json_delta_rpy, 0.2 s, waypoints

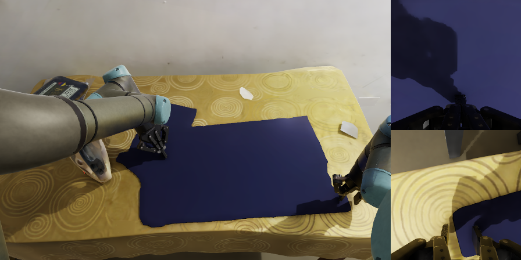R 370 -365 24, -1 0 -100, 22 98 0, 36. L 532 196 20, -33 -37 -87, 74 -67 0, 0. Camera 15 10 775, 63 8 -77, 4 -100 -7

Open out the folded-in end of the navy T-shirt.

{"right": {"position": {"x": 0.9, "y": -0.8, "z": 32.3}, "rotation": {"roll": -0.3, "pitch": -0.4, "yaw": 0.5}, "grip": 0.40}, "left": {"position": {"x": -0.3, "y": 2.3, "z": 25.4}, "rotation": {"roll": 0.0, "pitch": 0.0, "yaw": 0.9}, "grip": 0.16}}
